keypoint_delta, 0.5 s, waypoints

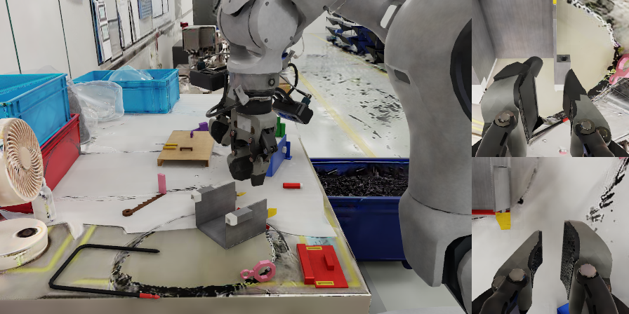R -27 273 758, -40 86 -30, -62 -2 79, 14. L 28 284 612, 0 100 0, 62 0 -78, 15. Camera 400, 0 38 93, 100 0 0

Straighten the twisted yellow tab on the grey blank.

R500500500503500497497500504 L499558498504500495498500502
